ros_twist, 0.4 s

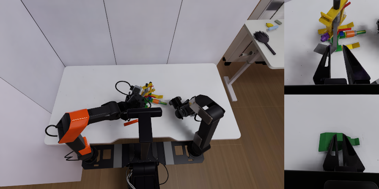R 268 -375 18, 48 -78 -39, -87 -49 -9, 9. L 240 9 190, 69 -37 -62, -47 -88 0, 23. Camera -144 24 921, 49 -3 -87, -5 -100 1

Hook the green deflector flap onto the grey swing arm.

right_twist: {linear: {x: 0.000, y: 0.000, z: 0.069}, angular: {x: 0.00, y: 0.01, z: 0.00}}
right_gripper: {position: 0.000}
left_twist: {linear: {x: 0.000, y: 0.000, z: 0.000}, angular: {x: 0.00, y: 0.00, z: 0.00}}
left_gripper: {position: 0.024}
